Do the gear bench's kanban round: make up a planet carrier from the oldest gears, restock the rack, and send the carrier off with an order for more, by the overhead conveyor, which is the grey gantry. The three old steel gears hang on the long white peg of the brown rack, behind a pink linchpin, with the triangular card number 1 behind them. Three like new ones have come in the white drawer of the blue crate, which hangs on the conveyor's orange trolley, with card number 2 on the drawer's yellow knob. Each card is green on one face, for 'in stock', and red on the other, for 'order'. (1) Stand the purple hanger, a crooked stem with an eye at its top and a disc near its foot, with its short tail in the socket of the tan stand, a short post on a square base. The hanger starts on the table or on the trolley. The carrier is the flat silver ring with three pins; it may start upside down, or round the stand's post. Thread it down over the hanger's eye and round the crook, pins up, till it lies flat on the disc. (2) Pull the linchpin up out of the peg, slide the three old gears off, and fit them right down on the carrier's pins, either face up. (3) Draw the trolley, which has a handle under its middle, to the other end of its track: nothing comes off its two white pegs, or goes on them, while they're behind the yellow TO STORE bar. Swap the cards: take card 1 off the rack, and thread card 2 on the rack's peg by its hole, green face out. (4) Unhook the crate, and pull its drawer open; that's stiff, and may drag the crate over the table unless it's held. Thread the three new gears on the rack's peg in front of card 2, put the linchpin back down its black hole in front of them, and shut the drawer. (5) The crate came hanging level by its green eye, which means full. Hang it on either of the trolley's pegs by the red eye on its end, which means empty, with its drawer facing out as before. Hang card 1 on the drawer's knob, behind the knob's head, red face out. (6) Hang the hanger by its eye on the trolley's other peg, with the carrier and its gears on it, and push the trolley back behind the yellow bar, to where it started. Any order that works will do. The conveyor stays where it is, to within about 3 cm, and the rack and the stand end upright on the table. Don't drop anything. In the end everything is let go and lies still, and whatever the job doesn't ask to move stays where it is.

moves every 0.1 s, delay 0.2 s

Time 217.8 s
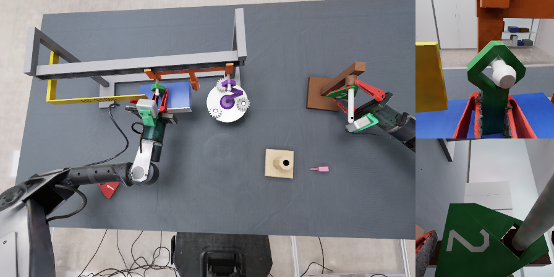C581 R593642306424503565501400505097 L459630305514508599599500486019

L500500500500500500488
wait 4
L500496499
L500493498
L500494498
L500495499
L500495500
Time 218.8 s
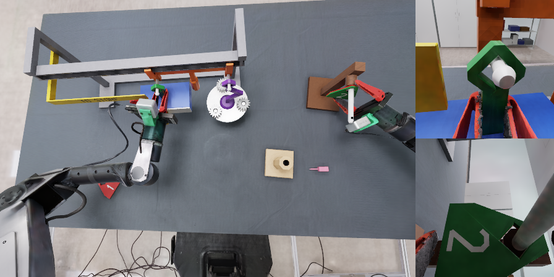C581 R593642306424503565501400505097 L459630305514510599599499486019

L500495500
L500495500
L500495500
L500495500
L500496500
L500496500
L500496501
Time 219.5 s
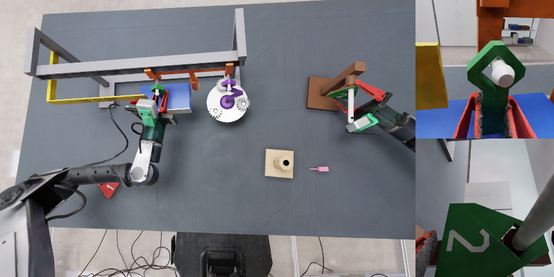C581 R593642306424503565501400505097 L459630304514510598599499486019

L500496501
L500495500
L500494497
L501493496500500500490
L500494499
L500494502
L500493503
L500494503
